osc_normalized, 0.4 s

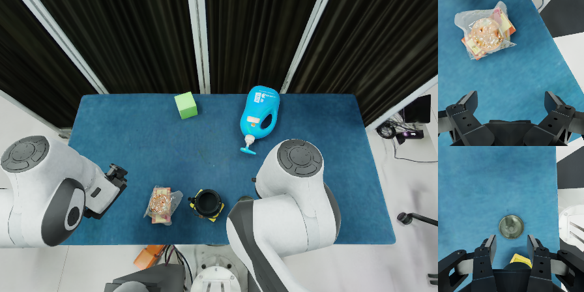R 326 -116 169, 0 0 -100, -100 6 0, 40. L 301 310 168, 0 0 -100, -88 48 0, 85. Camera 193 1 835, 39 3 -92, 7 -100 0

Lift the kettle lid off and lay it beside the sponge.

[0.000, -0.002, 0.001, 0.000, 0.000, 0.000, 0.07, 0.000, 0.000, 0.000, 0.000, 0.000, 0.000, -0.99]
